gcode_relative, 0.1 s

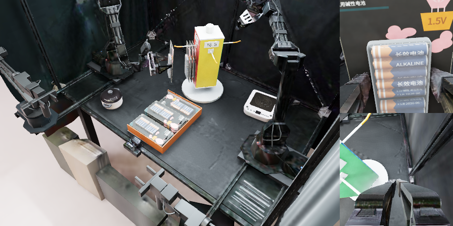R 353 -65 329, 5 59 -81, 100 -10 -1, 0. L 56 130 201, 75 -66 -2, -66 -75 -3, 50. Camera -758 -557 963, 53 44 -73, 64 -77 0

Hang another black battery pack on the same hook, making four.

T2 G91 G1 X0.8 Y-0.2 Z0.1 A0.0 B0.0 C0.0 S36.7
